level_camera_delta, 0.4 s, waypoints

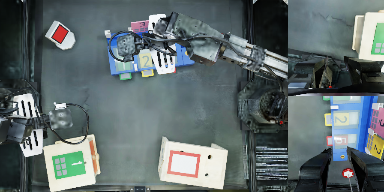R 53 648 156, -9 100 -1, -14 0 99, 27. L -282 648 -46, 0 100 -1, 20 0 -98, 29. Camera 853, 2 100 5, 100 -2 0

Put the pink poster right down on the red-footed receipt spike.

R459533625500501490501 L500500500500500500501
